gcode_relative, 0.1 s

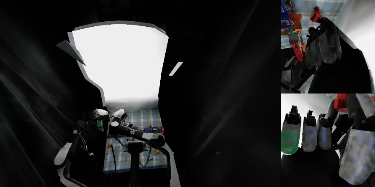R 504 109 163, -1 27 -96, -100 -1 1, 18, tips 53 100 64, 60 57 69, 27 85 -6, 44 78 -15, 57 75 -29. L 509 258 140, -45 -56 -70, 89 -33 -31, 90, tips 32 -132 74, 37 -16 84, 19 -77 4, 34 -75 -9, 48 -74 -22. Camera -47 -45 1183, 64 0 -77, -3 -100 -3

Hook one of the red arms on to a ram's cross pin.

T1 G91 G1 X-3.2 Y6.0 Z-0.5 A0.0 B0.0 C0.0 S0.0
T2 G91 G1 X0.0 Y0.0 Z0.0 A0.0 B0.0 C0.0 S95.0
